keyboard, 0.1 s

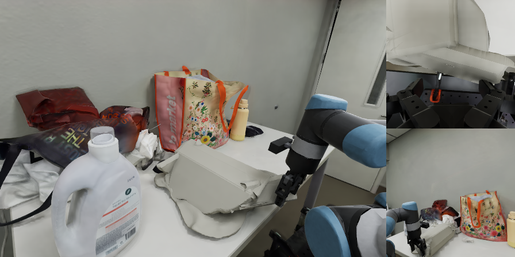R 301 351 470, -7 99 8, 75 0 66, 85. Camera 446, 3 32 95, 100 -8 0

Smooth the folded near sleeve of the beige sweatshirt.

> f1
